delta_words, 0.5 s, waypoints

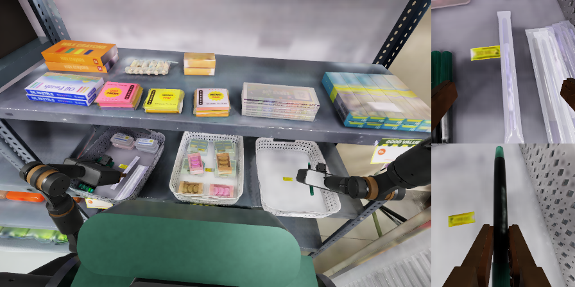R 367 620 428, 12 78 61, 97 6 -25, 9. L -347 640 456, 25 78 58, 92 -2 -38, 72. Camera 697, 3 72 69, 100 -4 0

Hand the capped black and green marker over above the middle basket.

R left 151 up 44 away 28 tipaway 8 ccw 39 tipright 16 close 9 L right 0 tipaway 0 open 1
